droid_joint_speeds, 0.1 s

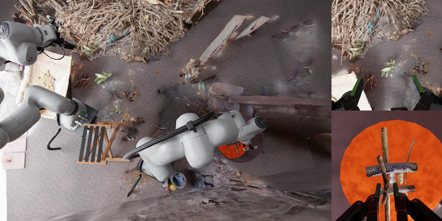R joints -25 24 -22 -119 -3 140 97, 379 -808 253, -14 -11 -98, -66 75 1, 28. L joints 4 -63 6 -161 2 127 10, 353 412 561, 50 0 -87, -1 -100 -1, 91. Camera 91 -384 1424, 19 10 -98, 47 -88 0

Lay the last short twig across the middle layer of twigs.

[0.27, -0.68, -0.07, -0.27, -0.29, -0.41, 0.29, 0.69, 0.00, 0.00, 0.00, 0.00, 0.00, 0.00, 0.00, 0.00]
